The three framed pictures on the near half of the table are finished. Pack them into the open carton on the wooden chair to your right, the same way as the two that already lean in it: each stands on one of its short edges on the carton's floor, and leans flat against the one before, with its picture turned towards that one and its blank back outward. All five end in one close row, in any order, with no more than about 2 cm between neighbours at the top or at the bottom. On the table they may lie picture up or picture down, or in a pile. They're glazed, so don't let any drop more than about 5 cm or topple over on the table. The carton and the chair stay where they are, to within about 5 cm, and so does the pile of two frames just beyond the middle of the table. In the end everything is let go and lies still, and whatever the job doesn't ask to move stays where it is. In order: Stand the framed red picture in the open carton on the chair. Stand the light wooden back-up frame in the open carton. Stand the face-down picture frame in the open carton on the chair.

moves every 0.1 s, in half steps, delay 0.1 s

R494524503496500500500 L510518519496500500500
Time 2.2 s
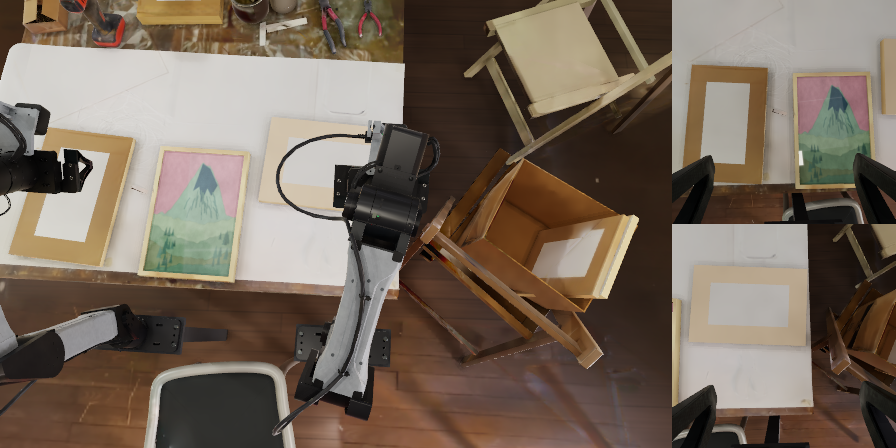C576 R516681313502588548600501495098 L380681321503588548600501493098

R489550509492502501500 L520536538490500499500
R483570508488502503500 L531554553486500499500
R479572504486504503500 L532562556484498500500
R480566502488504501500 L531556550486498501500
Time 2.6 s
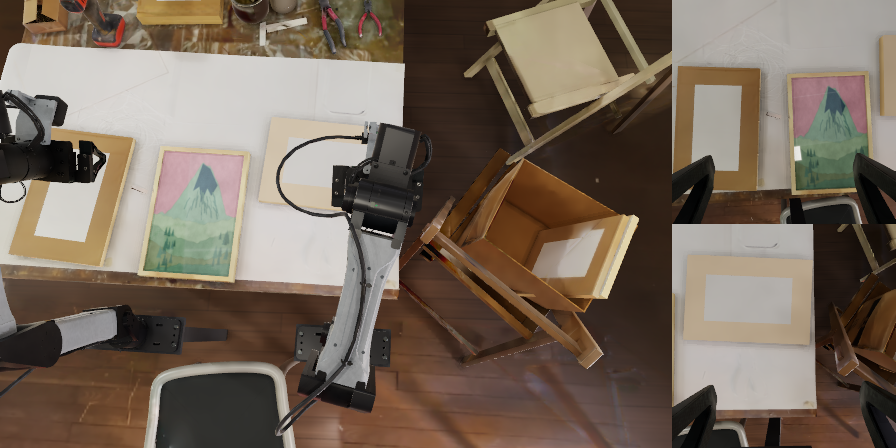C576 R514689315501590543600501495098 L384687328505590543600499490098

R482566502490506501500 L529554549488496501500
R482570502490506501500 L531556550490496501500
R480574500488506501500 L533560550488496503500
R484552498492506499500 L524546535490496503500
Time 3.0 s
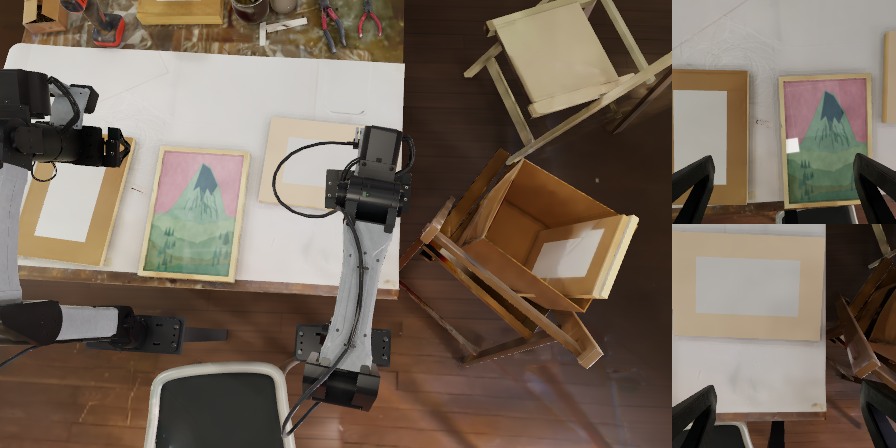C576 R511702316500593537600502495098 L389696336505593537599499490098

R484554500492506499500 L524546537492496503500
R484562502490506499500 L528546541494496501500
R480576500486506501500 L535556548492496503500
R486560499488506501500 L526544535492496501500
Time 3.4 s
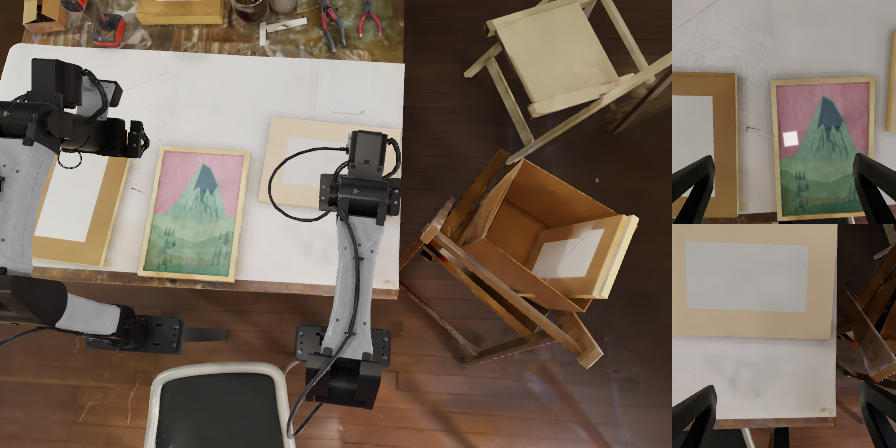C576 R509711317501594533600501494098 L394705343504595531600499490098

R484562498490506501500 L526542537494496501500
R482566500490506501500 L530538543498496502500
R478580496486506501500 L539548552498496504500
R485562494488506499500 L530534541
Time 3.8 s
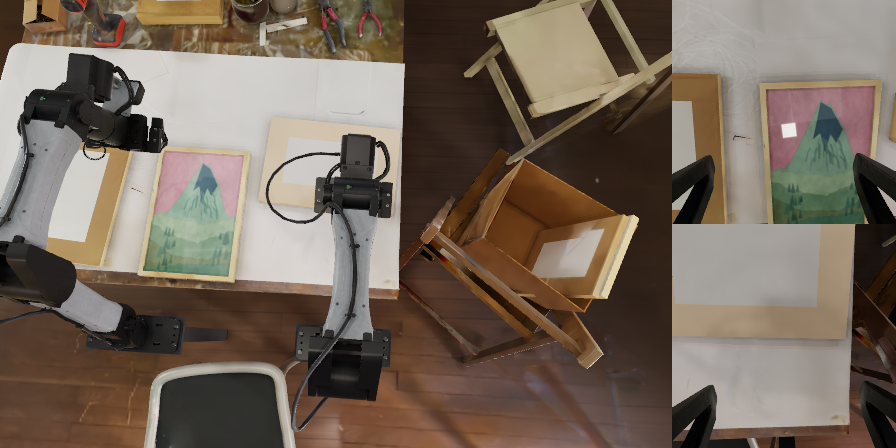C576 R506722317501596528600501493098 L399715348504597524600498491098

R485562494490506499500 L530532541500496502500
R482566496492506499500 L531534548502496502500
R479580492486506499500 L539548554500498502500
R483562490488506499500 L530538539
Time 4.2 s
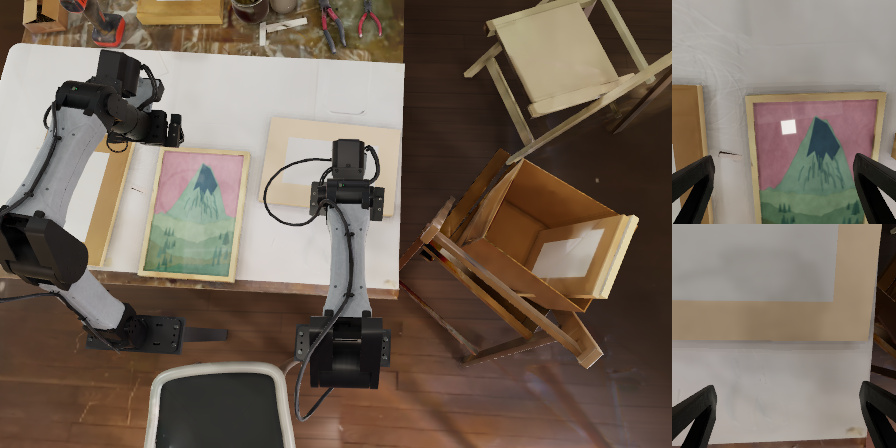C576 R503732318501597524600501492098 L404724354503598521600499492098

R487556491490506499500 L530538539500498502500
R487558493492506499500 L533536546502496502500
R485570490490504499500 L543550553500496502500
R487556489490504499500 L532540538
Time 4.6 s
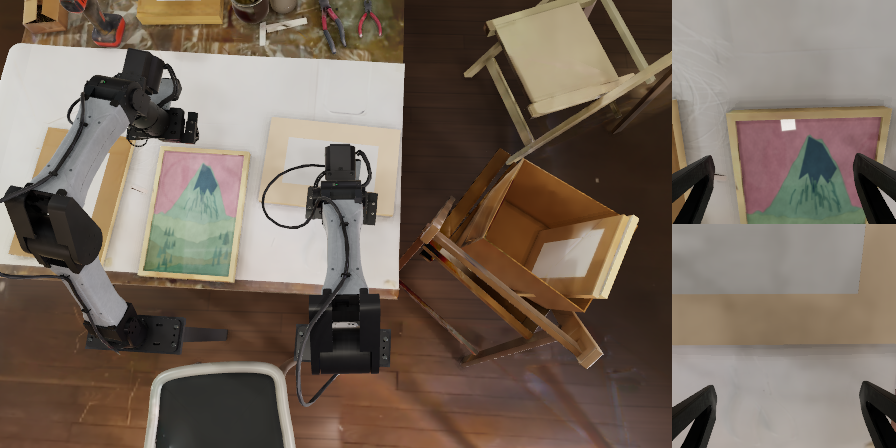C576 R501742318501598520600501490098 L409733359502598517600499492098

R493550489494504499500 L532542538
R497548494 L534540544504498500500
R499554490 L541552549502498502500
R497552488494502497500 L531562533
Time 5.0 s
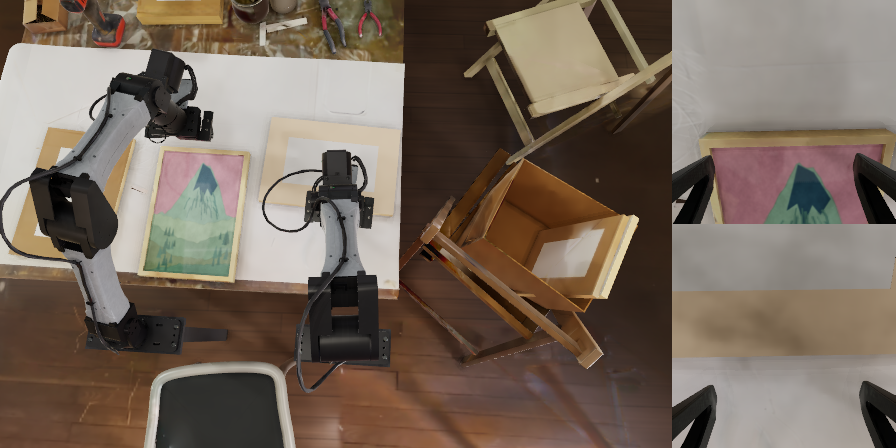C576 R500750318501598519599501489098 L414742364502599515600499493098

R497544488 L518560522
R499538490 L507546513
R499526490 L502538500
R499522492 L500542496
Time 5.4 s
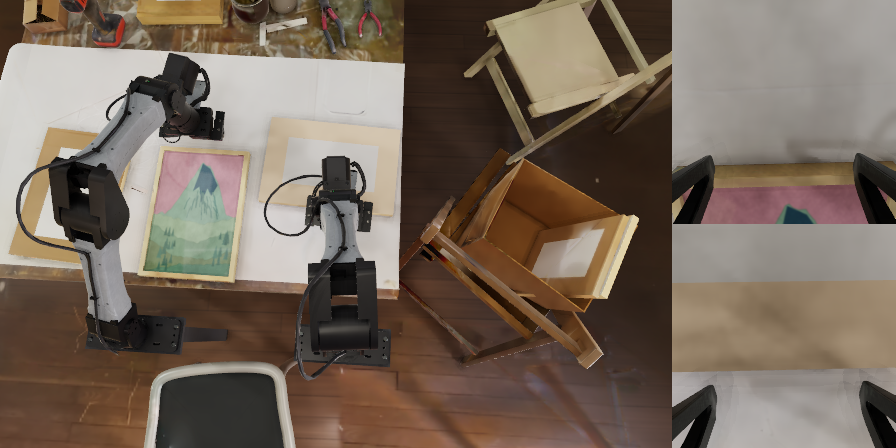C576 R500756317502598518599500489098 L417750368502599517600499493098

R499520494 L500540496
R499520492 L500540496
R499520490 L500536496
R499516492 L500530496
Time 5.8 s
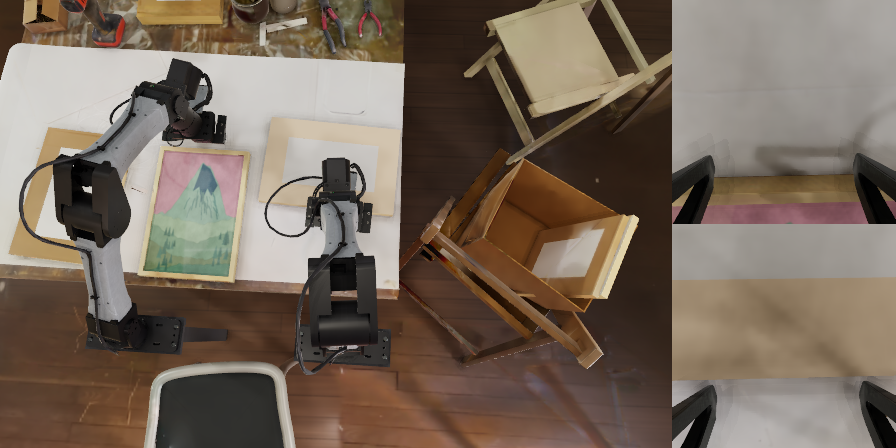C576 R500758317502598518599500489098 L417754368502599516600499493098

R499512492 L500528496
R499510492 L500530496
R499508492 L500532496
R499508494 L501530494
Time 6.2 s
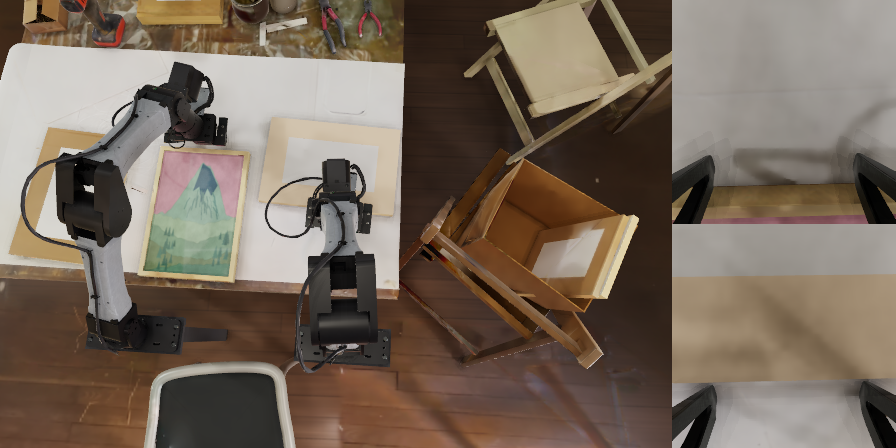C576 R500759317502598518599500489098 L417757368502599517600499493098

R499508494 L500522496
R499506494 L500516496
R499506494 L502514498
R499506494 L502514498
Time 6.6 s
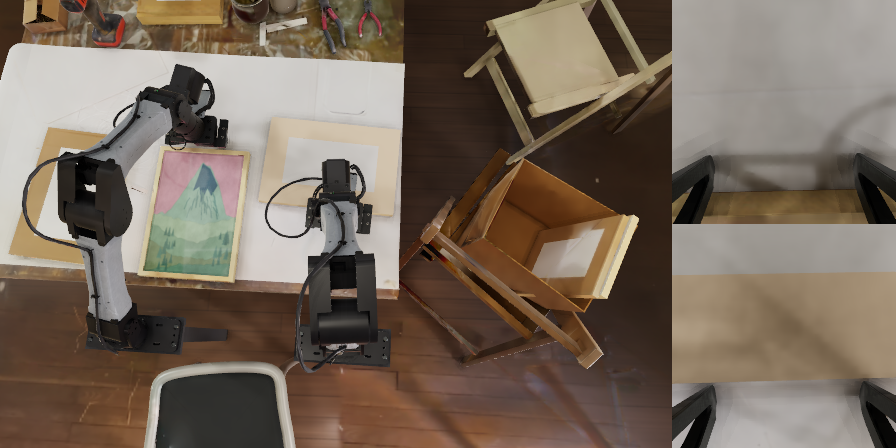C576 R500759317502598518599500489098 L417758367502599516600499493098

R499506494 L502514498
R499506494 L500512496
R499506494 L500508498
R499506494 L500508498
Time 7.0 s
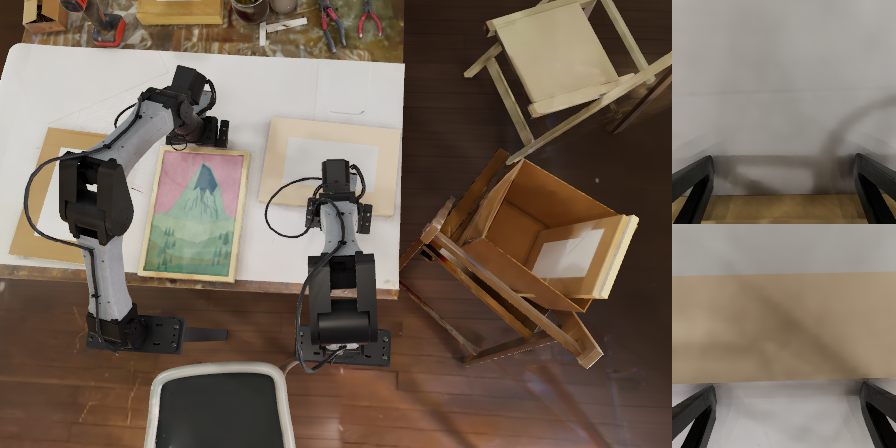C576 R500759317502598518599500488098 L417759367501599516600500493098

R499506494 L500508498
R499506494 L500508498
R499506494 L500508498
R499506494 L500506496
R501506494 L500508496
R501506494 L500508498
R499506494 L500508496
R499506494 L500508496
R501494506 L501482494500500500500
R502480518500498500500 L501458490502500498500
R503478532 L500460480498500498500
R505478547 L501460472494500499500
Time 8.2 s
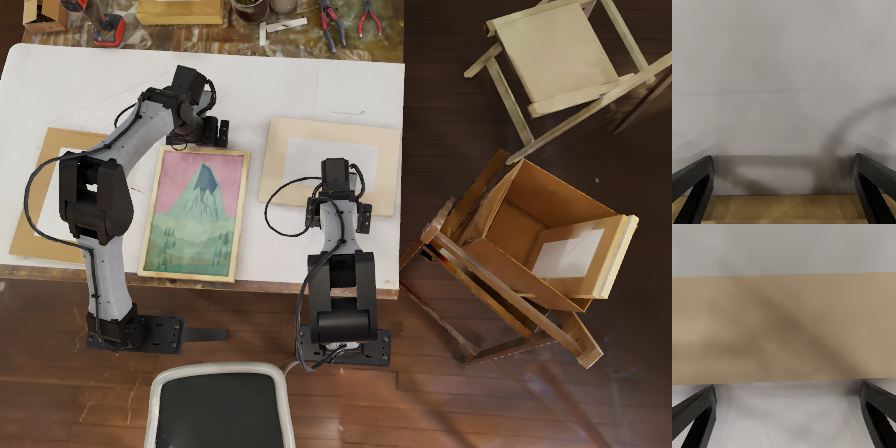C576 R499759317502599516599500488098 L417759367501599516600500494098

R509478563506496501500 L501464470492500499500
R513478568506494501500 L503466476492500497500
R516478578510492501500 L504476466486500499500
R519478584510490501500 L502484458480500498500
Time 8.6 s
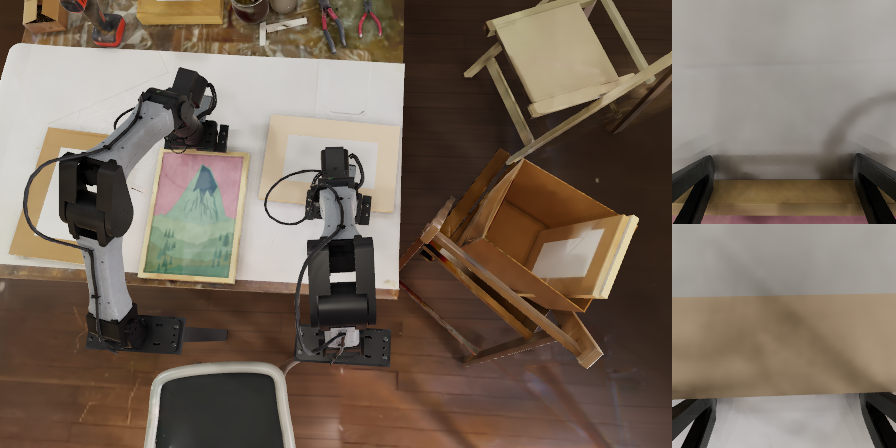C576 R499759322502599514600499490098 L416759363499600510600502494098

R522478581510492501500 L503484454478502498500
R520478577510492501500 L505486454476502495500
R517478564510494501500 L507488454476502495500
R516478558510496501500 L509490455477502494500
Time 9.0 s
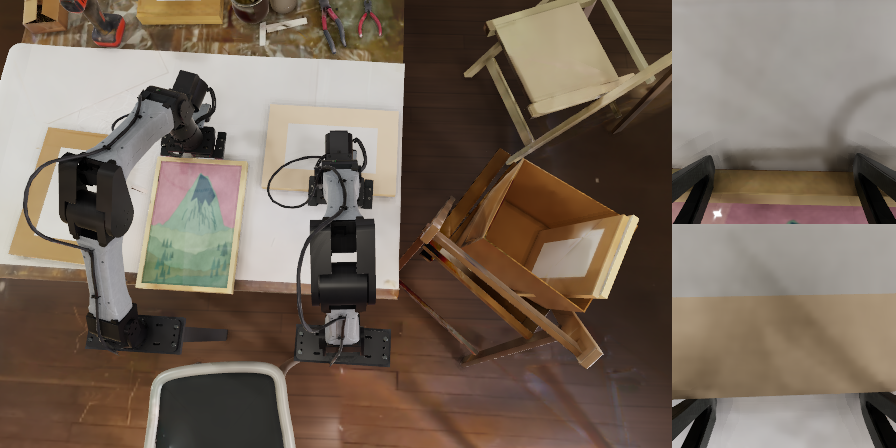C576 R501759331502599514600499494098 L415758356496600498600504495098

R515472534510498501500 L511484457481502494500
R513464513510498503500 L511478455483502492500
R512442503510498503500 L511478457485502492500
R510418497510498503500 L511478457487502493500
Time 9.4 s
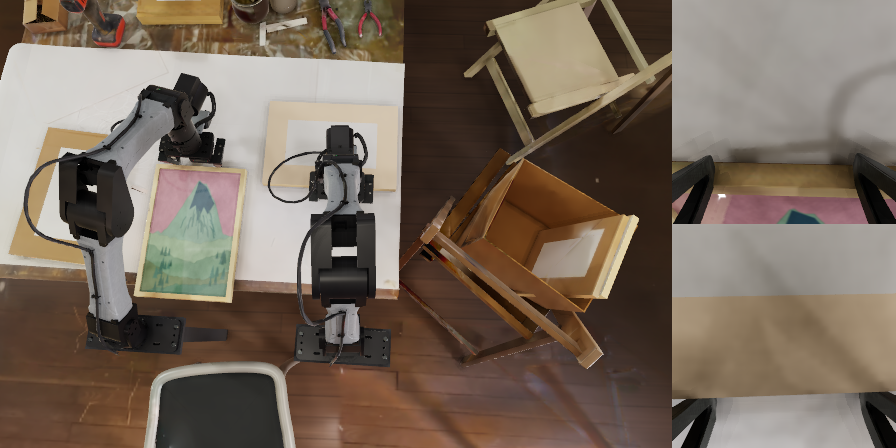C576 R501759332502599514600499495098 L414758351495599490600504494098

R521398496512502501500 L512466477491504491500
R530388503514504499500 L512450499495508489500
R528404517518504500500 L515448510499508490500
R550418521520508498500 L517446526505514486500
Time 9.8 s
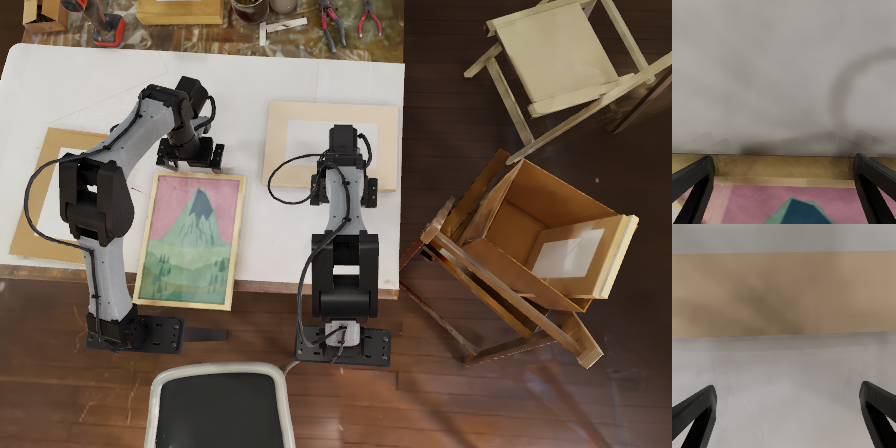C576 R503749327502599511600498494098 L414755347495599484600504493098

R571430514517512496500 L517448526507520487500
R590430507517516494500 L519444528508524485500
R567434515517510494500 L516452524507520487500
R565432513517508492500 L522466520508524485500
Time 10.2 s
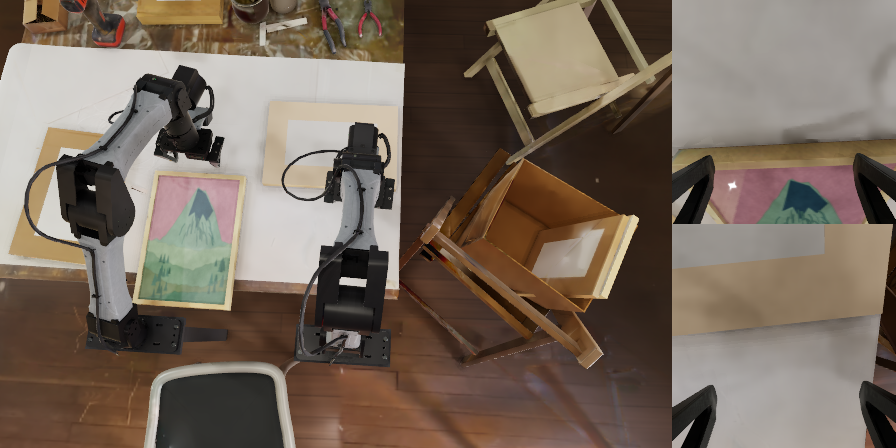C576 R512744326505599513599497486098 L415750350496599486599502486098

R574430508517510492500 L527476515508528485500
R590426501517514490500 L535478514508534483500
R570432507517510492500 L531476513508526485500
R570432507517508490500 L533476515510528485500
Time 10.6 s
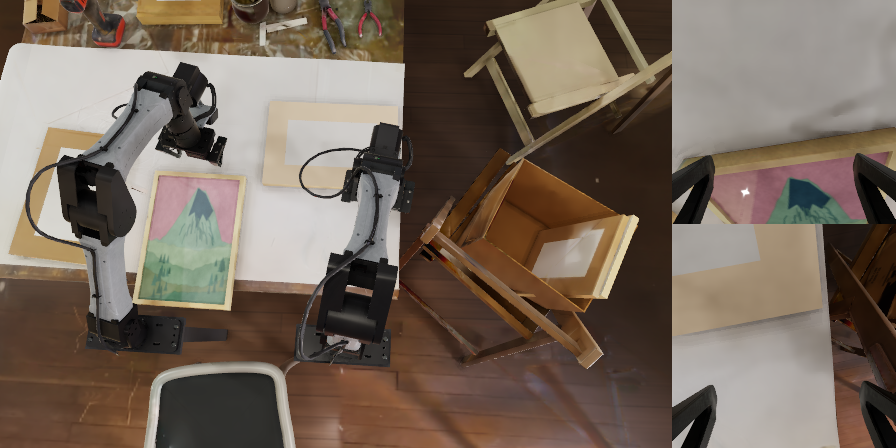C576 R522740324509599514598494479098 L418749350498599487597499474098

R574432502517510490500 L532476519512530483500
R591426496517514488500 L536474520512534483500
R570432501517510490500 L531474515510528485500
R570432499517510490500 L533474515510530483500
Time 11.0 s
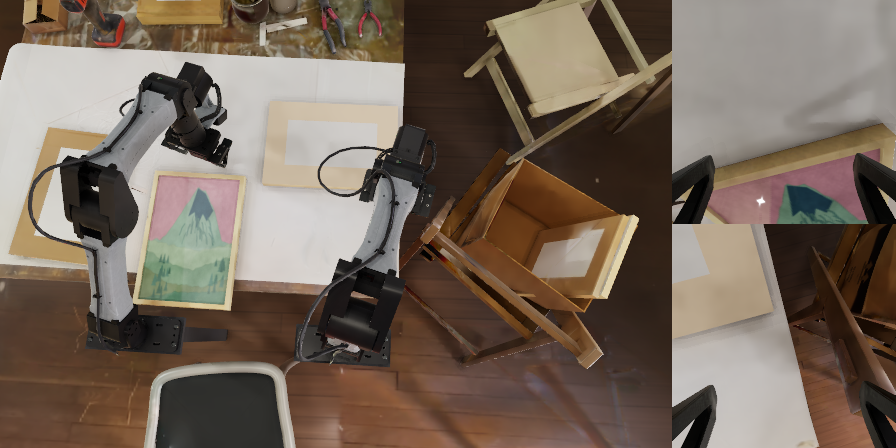C576 R533736322514598515595491471098 L421749352500599489592496462098

R575430494515510488500 L534472520512532483500
R592424490516514486500 L538472520512534481500
R571430495515510488500 L532472517510528483500
R569432493515510488500 L532472517510528483500
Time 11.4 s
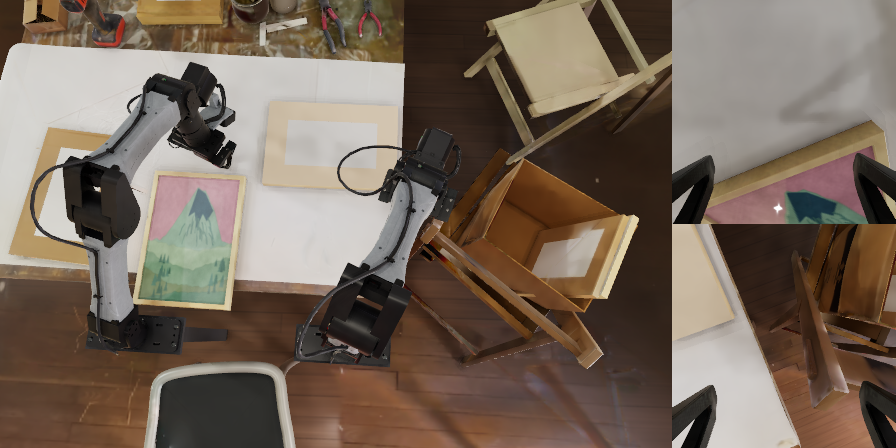C576 R543732320518597516592489464098 L424749352502600491586494450098

R574430488515510488500 L534472520512532483500
R590424483516514486500 L540472522514536481500
R570430489516510486500 L536472518512528483500
R568432487514510485500 L534472518510530483500
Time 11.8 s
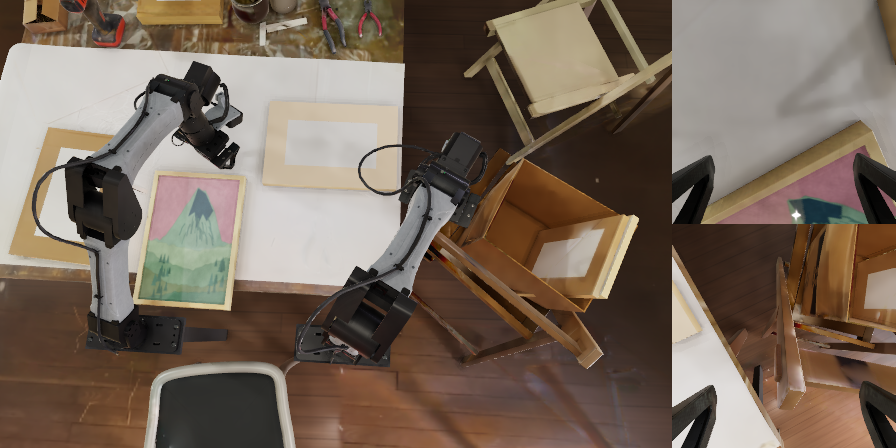C576 R553727317523596517589486456098 L427749354505600494579492439098

R574432484514510485500 L536474520512532483500
R593424478516514484500 L540474522512536481500
R570436483512510485500 L534474518510528483500
R568440481511510487500 L534476518510530483500
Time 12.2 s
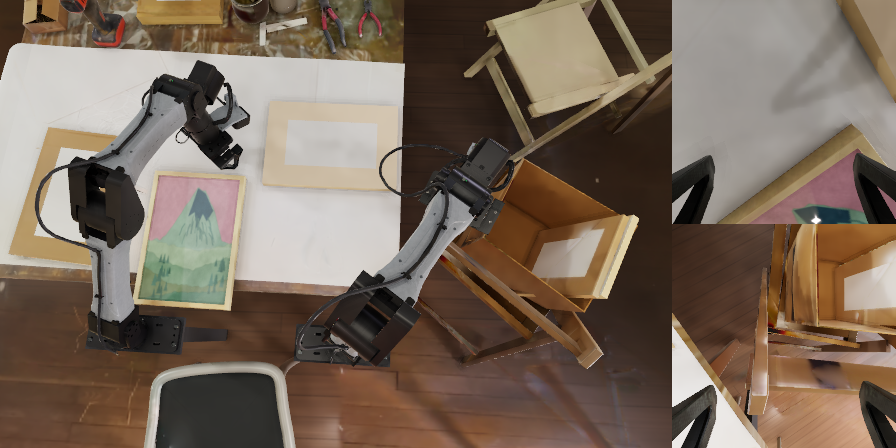C576 R564722314529594519584484449098 L430749355508600496570491429098

R573440479511510487500 L536476518512532481500
R590438471512514485500 L540476520512536481500
R566450481509510489500 L533476514510528483500
R566452481507510489500 L533476515510528483500
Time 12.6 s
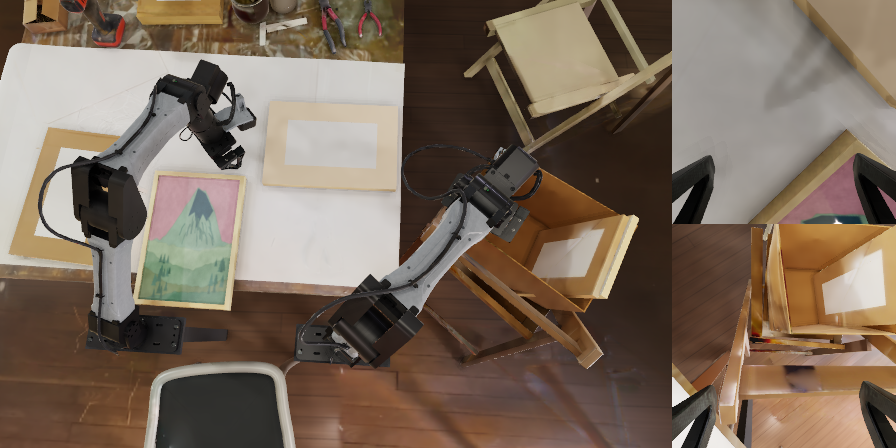C576 R574717310535592519579482442098 L433750356511599497559491420098

R575448478509510487500 L535476516510530481500
R588442467510514485500 L539478516510534481500
R567450475509510487500 L535476516510528483500
R567448477509510487500 L537476516510530483500
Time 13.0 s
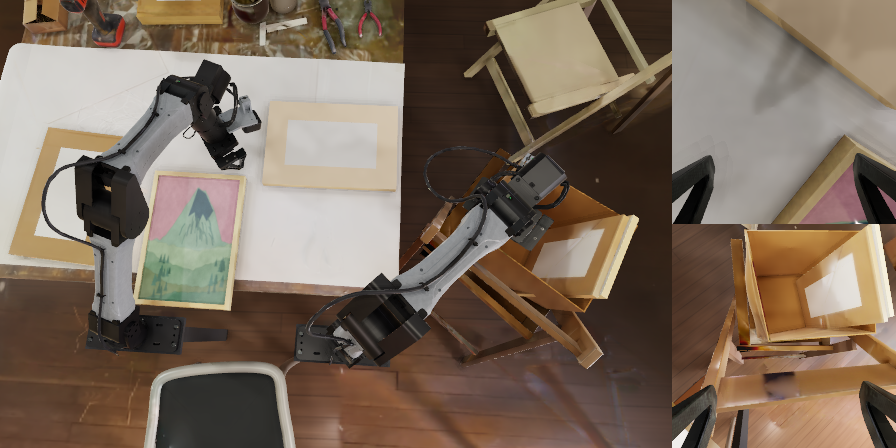C576 R584714306540590518574480436098 L435751357515599497549490413098

R575446474509512487500 L538474518512532481500
R582444468510512485500 L538474518512534479500
R582444466510512485500 L542476517512540479500
R580444466510512485500 L548474519514544477500
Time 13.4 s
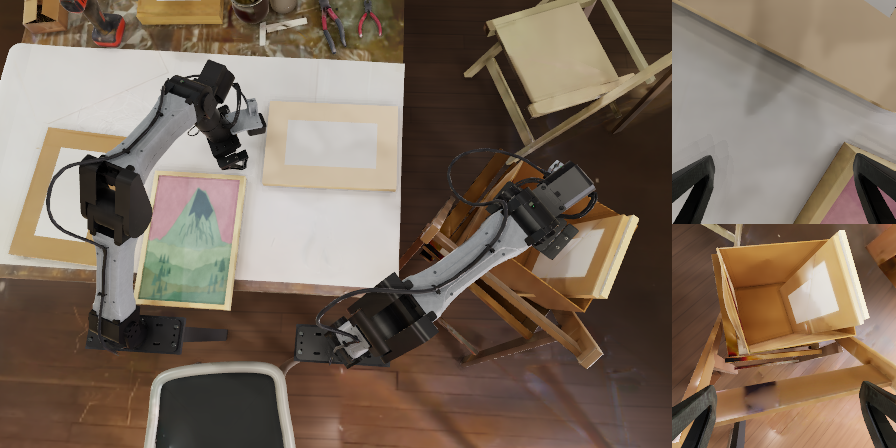C576 R594710302545588517568479430098 L438751358518598498537491407098

R559450476509508487500 L552476520517548476500
R536460486507504489500 L552476520515550475500
R519466496507500491500 L546486517514548477500
R516466498505498492500 L543496515514546477500
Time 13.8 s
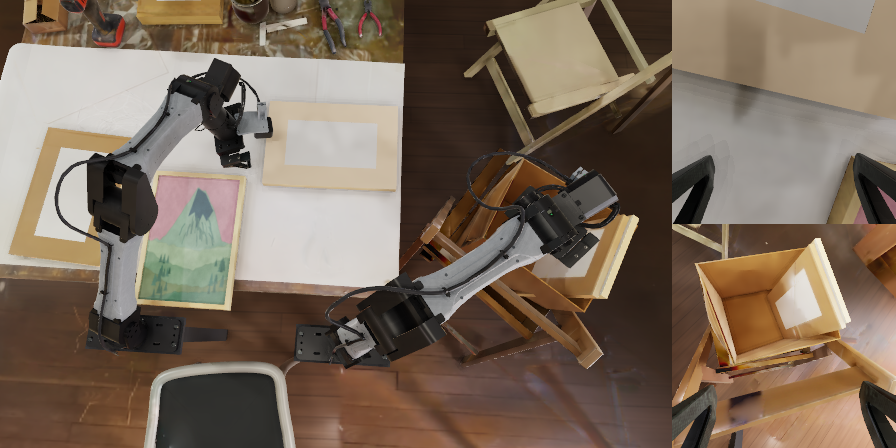C576 R600707299549586516564478426098 L443753360524597498517494402098

R515468496505498492500 L533506510510536481500
R515468496505498492500 L526508505506526483500
R511474495505500494500 L518508502503518486500
R506478497 L514504497501514488500
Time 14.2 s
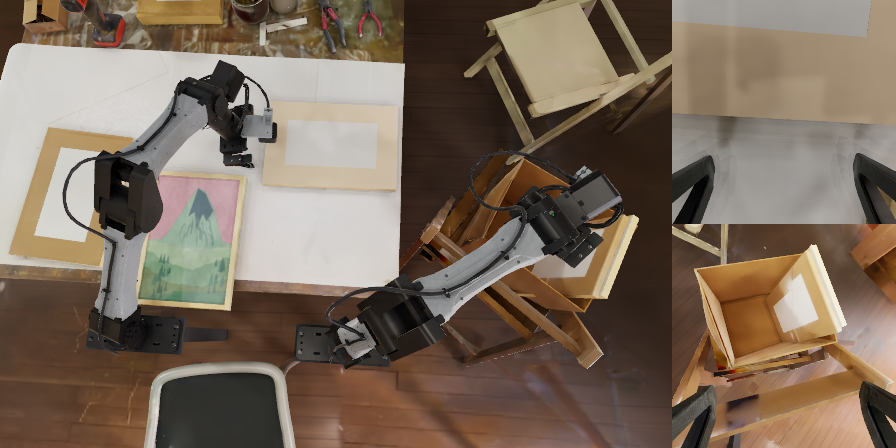C576 R602706299550585517563477426098 L447757362528596499502498400098

R502486498 L513502495501512488500
R500492500 L512502497501510490500
R498494500 L511502495499508490500
R498494502 L509506495497506490500
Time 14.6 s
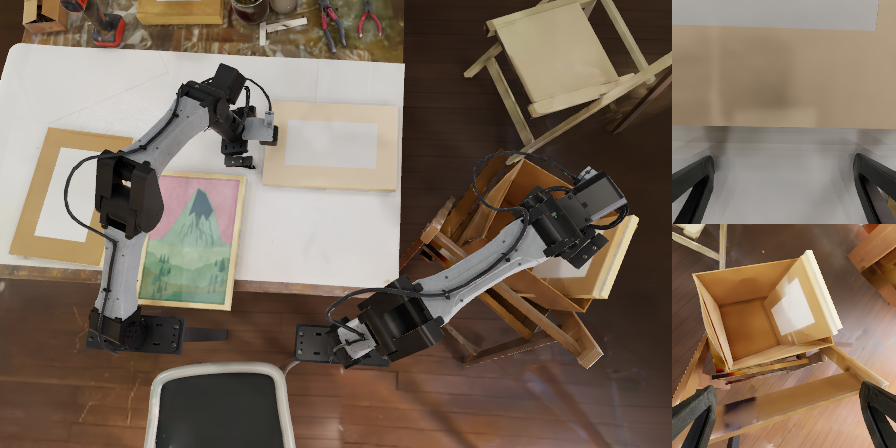C576 R603704298551584517563477426098 L447759362529596499498500400098

R498494500 L509508493497504492500
R498494500 L507508491495504491500
R498494500 L505508490495504493500
R498494500 L505508490495504493500
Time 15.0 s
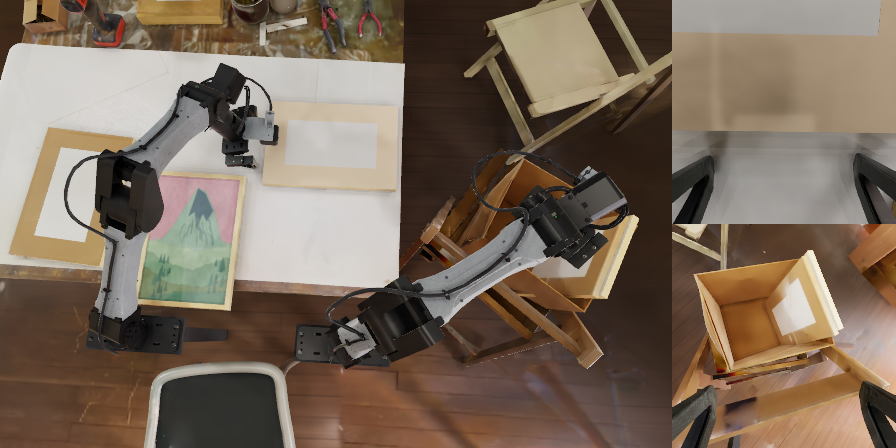C576 R603704299551584518563477426098 L448759363531595500498501400098

R498494500 L503508490496504496500
R500494500 L503508490496504496500
R500494500 L503508490494504495500
R498496500 L503508488494504495500
L503508490496504496500
L503508490496504496500
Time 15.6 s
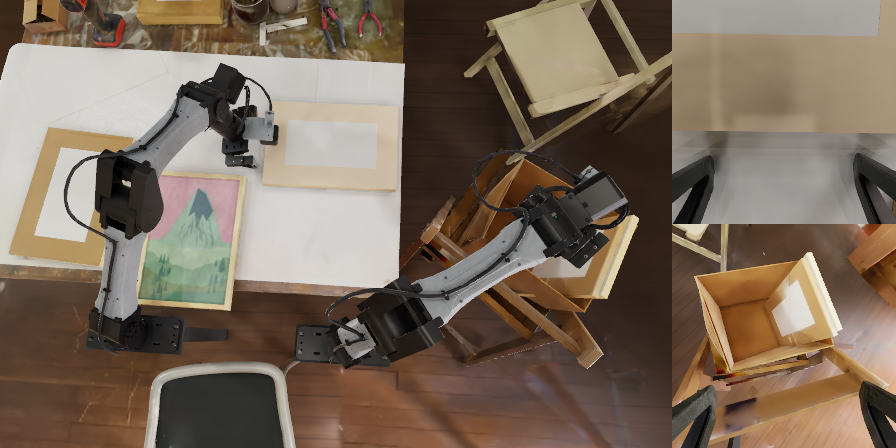C576 R603703299552584518563477426098 L448759363531595500498501400098

L503508488494504495500
R500504500 L503508490496504496500
R500504500 L503508490496504496500
R500504500 L503508490494504495500
L511492493497504494500
R500504500 L519474496499504494500
R491516509503496510500 L531476495499504490500
R484530520506492519500 L545478497499504488500
R476544534513490528500 L555482496500502484500
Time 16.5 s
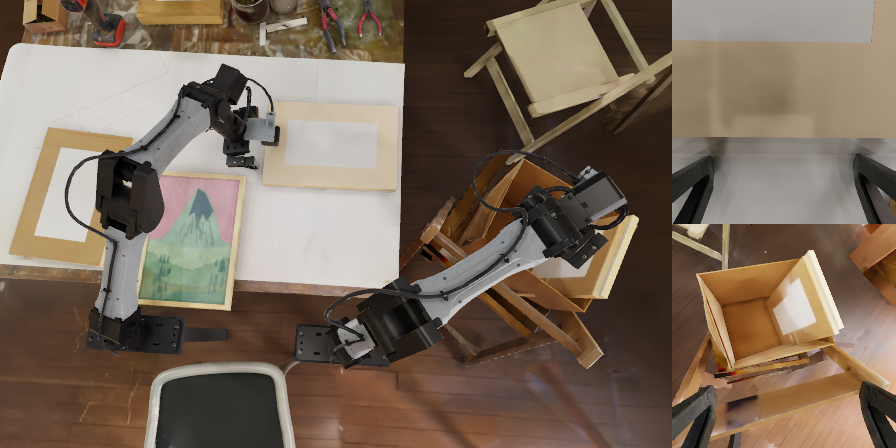C576 R601704299550585519564479426098 L449759362531595499497500400098

R475558546516488536500 L559484492496500481500
R468576555517486544500 L568484489496498477500
R465582561521486548500 L578484488495496475500
R461580564523486551494 L588484483495496473500
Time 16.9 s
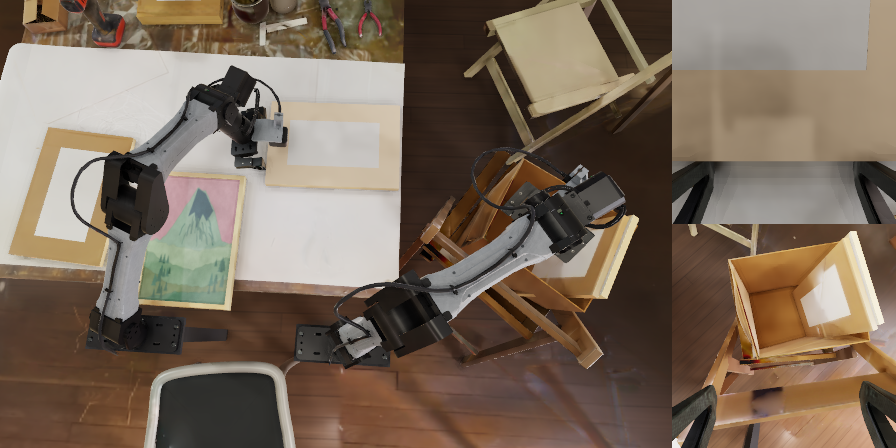C576 R596710304533590527571495430098 L455759362534594501498501400098

R459576566525484551494 L589486479493496473500
R455574566525484551488 L582482485493498473500
R453572565525484551491 L572480485493500475500
R451570567525484551488 L562480488494500479500
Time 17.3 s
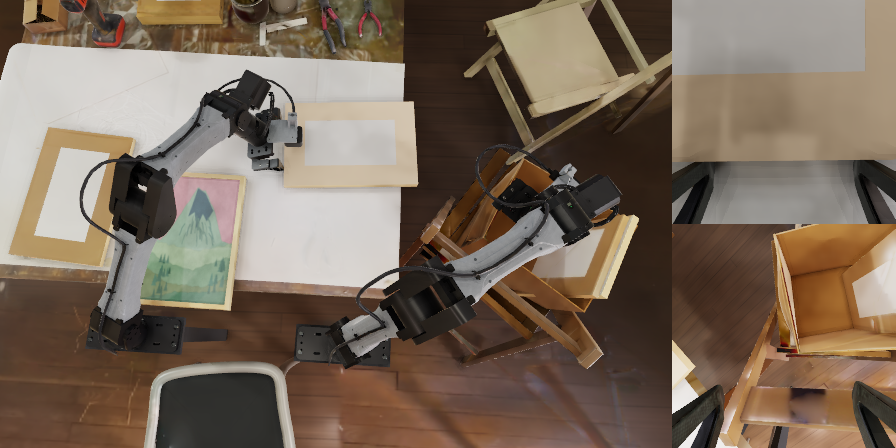C576 R590721312508592538574520436086 L465759361541591502501502400098

R448568569525484551491 L559478492496502479500
R447570567525484553487 L537472494498504484500
R443568568525482553491 L515464494497504486500
R438568570527482551487 L502442496499504486500
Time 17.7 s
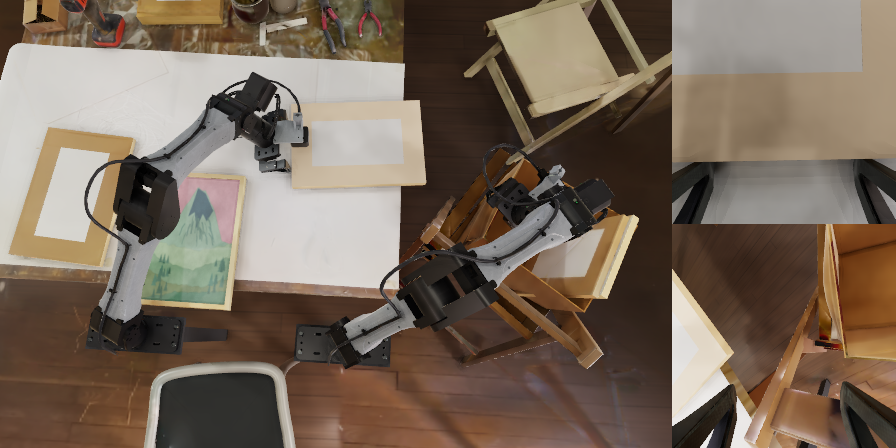C576 R584731319483587547569544443070 L469759360544590502503501400098

R434566571527480549491 L496420496499504486500
R450546555522486537500 L498420496499504486500
R450546553522486537500 L488398499503506486500
R448548555524486539500 L473376505507506487500
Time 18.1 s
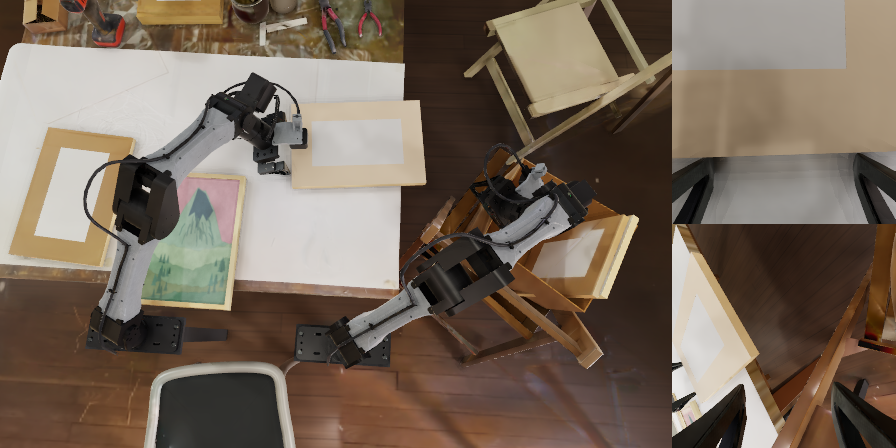C576 R577740326461576553560564452059 L468758357543590498502496400098

R455546548519488532500 L478376514512504485500
R451548545517490532500 L466384517516506486500
R451540543519490532500 L449402505515508490500
R449544545521490534500 L429420490511508493500
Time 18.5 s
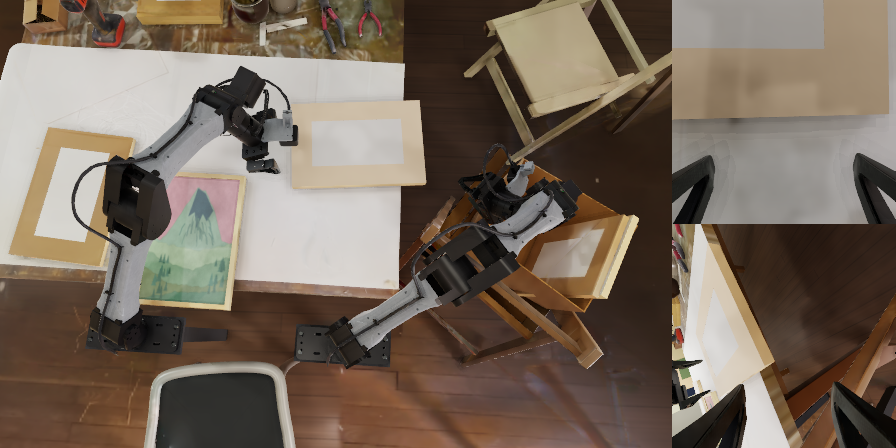C576 R572746332449565556552576460059 L462752356541591496502495400098

R458542536515492528500 L445434492509508493500
R456540534515492526500 L443442490509508495500
R456536536517494526500 L435444485510508497500
R451544541517492530500 L424444478510508499500
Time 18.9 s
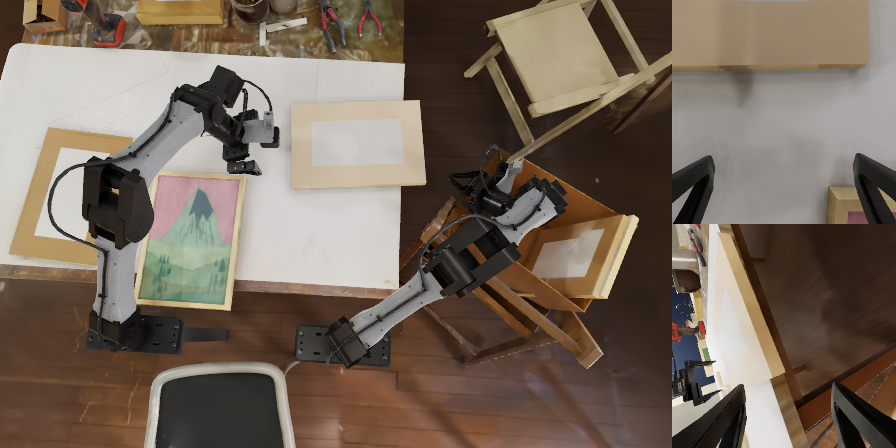C576 R567750336439554558543584467059 L451751353539592494501493400098

R456540532513494526500 L440438494512506497500
R461538528514496524500 L438442493512508497500
R463532526514496522500 L433448485512508499500
R459538528514496524500 L420452475510508501500
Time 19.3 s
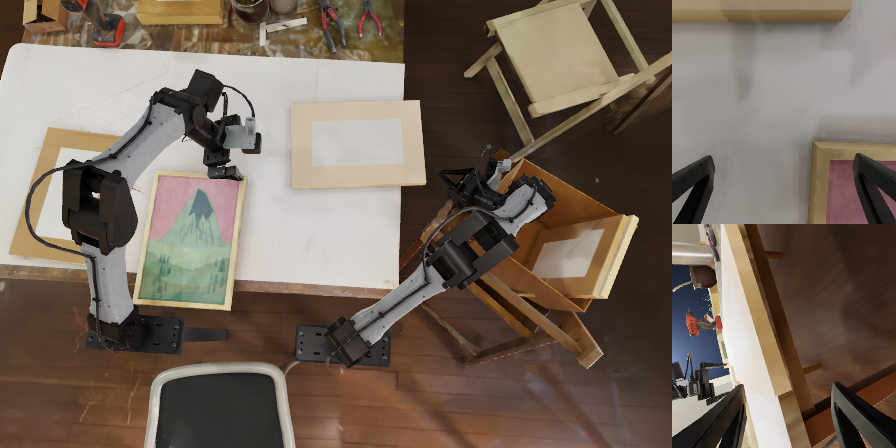C576 R562754340433544559534590472059 L440750350536593493499493400098

R463536522510496519500 L441450490512506499500
R472526517507498513500 L441450490514506499500
R485516512505500509500 L434454481512508501500
R487514509505500507500 L422456476512508501500
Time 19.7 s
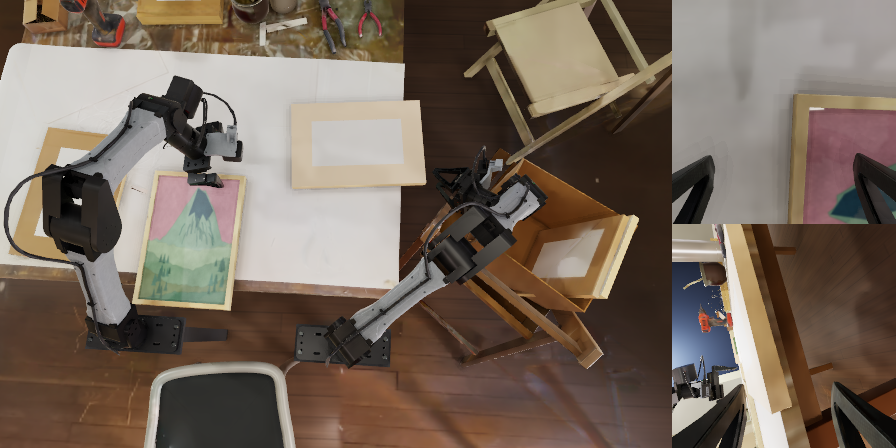C576 R559757342429537560528593475059 L430750346533594492499493400098

R487516507503498506500 L441454490514506499500
R487516507503498506500 L441456486514506501500
R487518505 L436460481512508501500
R488514503 L424460474512508501500
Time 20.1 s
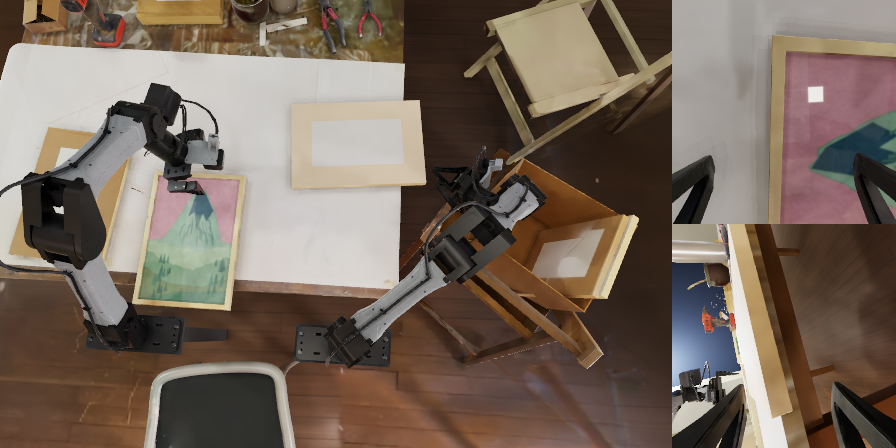C576 R558758343429535561527594477059 L419749341529595492498493400098

R494506501 L439460488512506499500
L441462484514508501500
L436464477512508503500
L425466470512508503500
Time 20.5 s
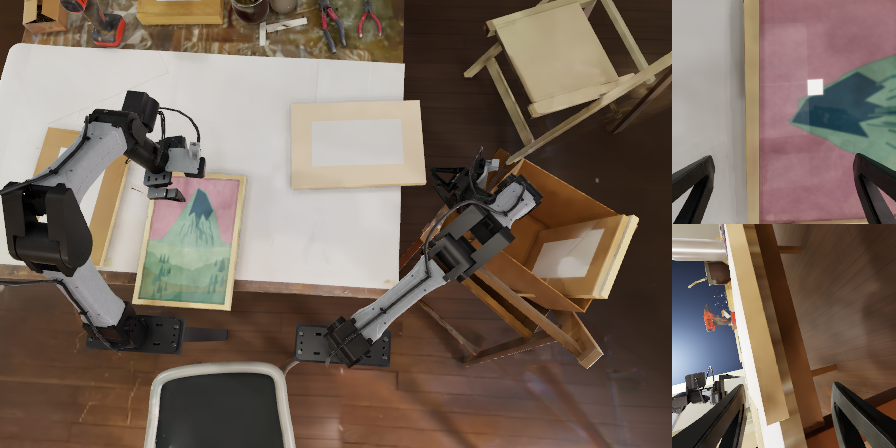C576 R557759343428534560526594478059 L408749337526596492497493400098

L441464484514506501500
L444466482514506503500
L438470477514508503500
L425470470514506505500
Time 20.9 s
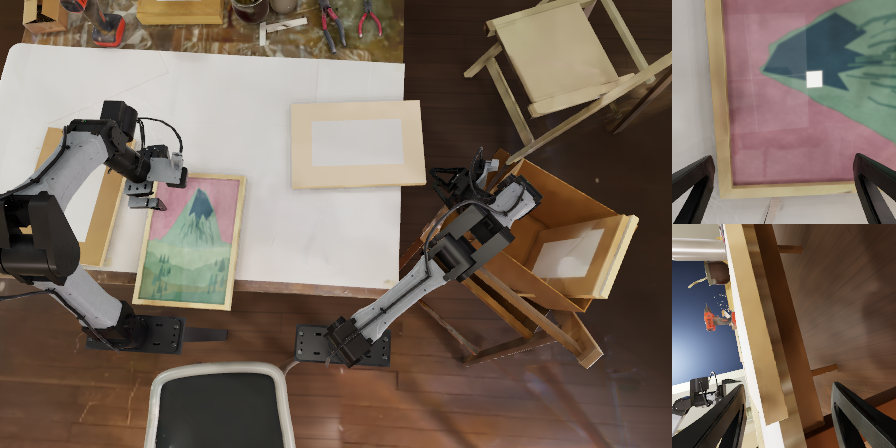C576 R557759343428534560525594478059 L398749332522597492497493400098

L442470482514506503500
L444470482514508503500
L438474477514508505500
L430476475514506505500
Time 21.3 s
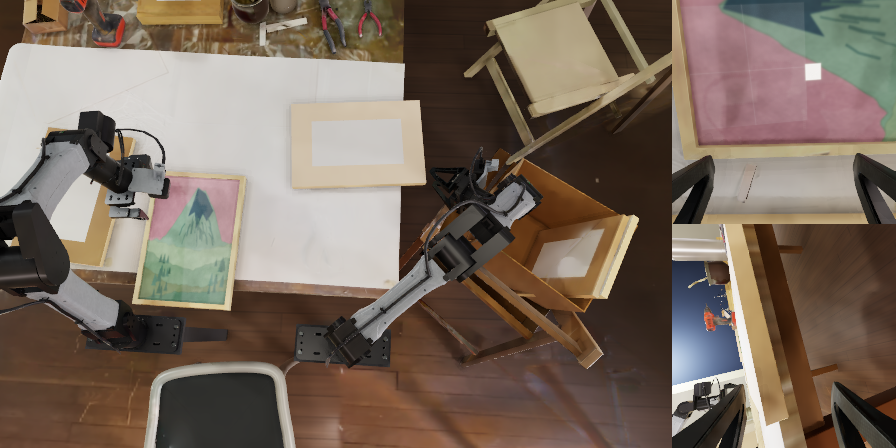C576 R557759343428534560526594478059 L388750326519598492497493400098

L453496489514506503500
L478514502514508501500
L494522503510508499500
L498510502506506497500
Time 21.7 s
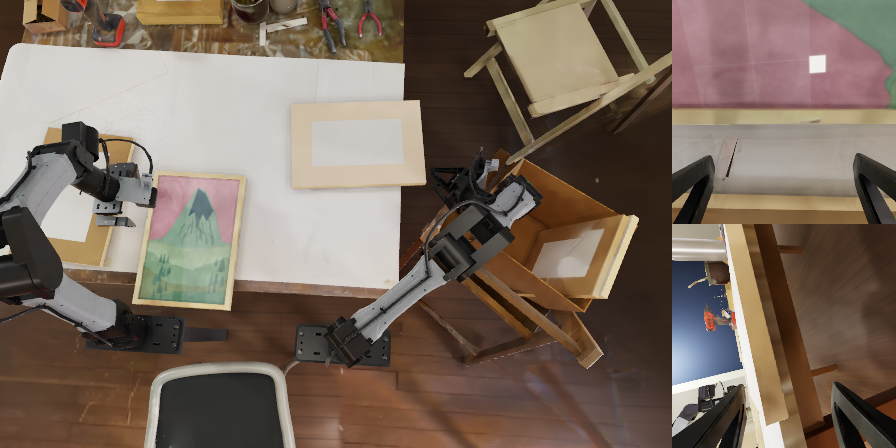C576 R557759343428534560526594478059 L380753324516599496496497400098

L498510500504504496500
L500512502
L500514502
L500512502
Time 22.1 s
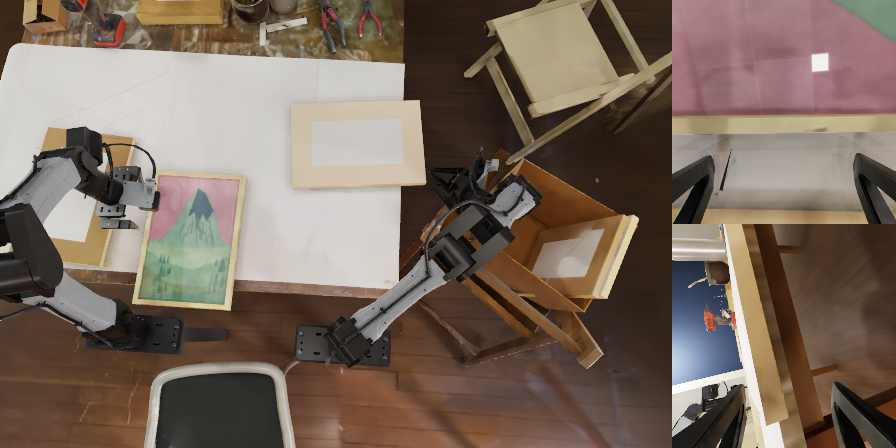C576 R557759343428534560526594478059 L380757323515599497495498400098

L500504502
L500502504
L500504504
L500510502
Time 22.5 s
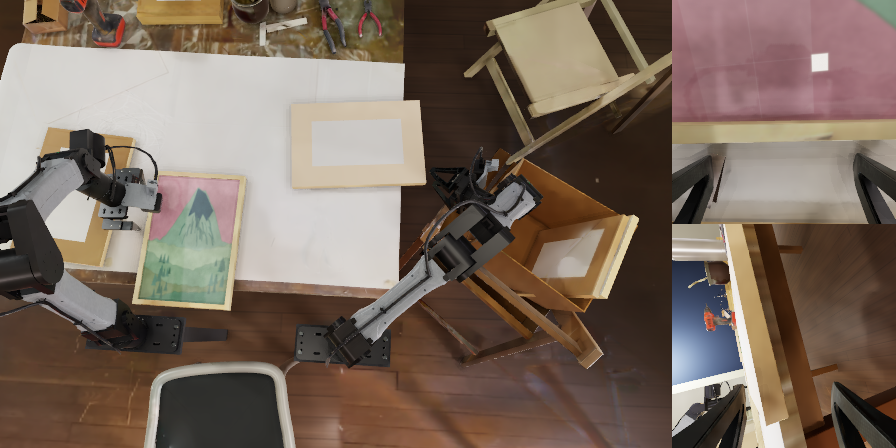C576 R557759343428534560526594478059 L380759324515599497495498400098

L500510498
L501510494
L501508492
L501508492
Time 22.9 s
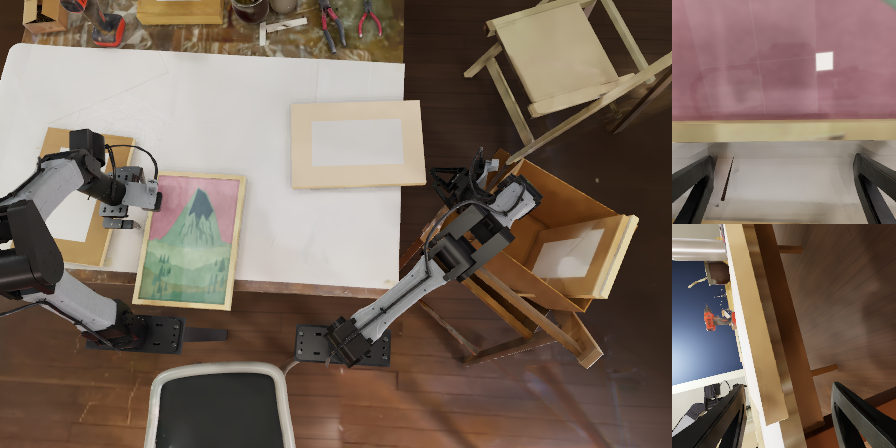C576 R557759343428534560526594478059 L380759325515599499494500400098

L501508492
L501508492
L501508492
L501508492
L501508492
L501508490
L501508492
L501508492
L501508490
L501508492
R483498510 L501508492
R463498522 L501508492
R445494528 L501508490
R436472533497498506500 L501508490
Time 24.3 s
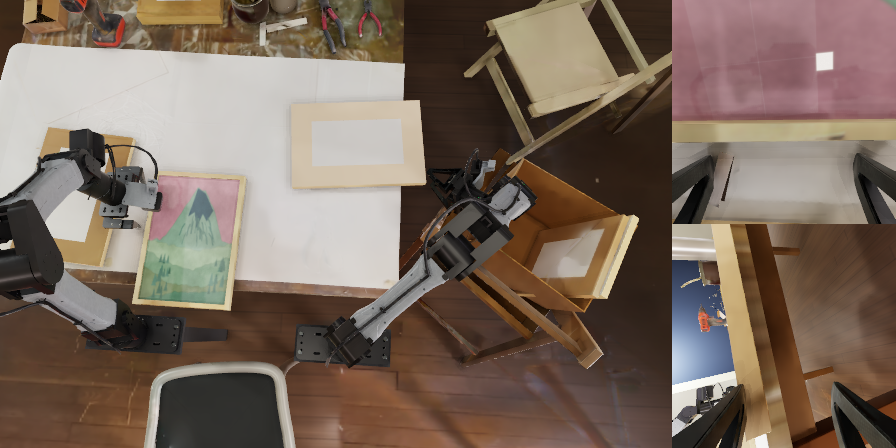C576 R555764344428535560528594478059 L380759325515599499494500400098

R444454538 L501508490
R444452538 L501508492
R446456535499498506500 L501508490
R447458529499498508500 L501508492
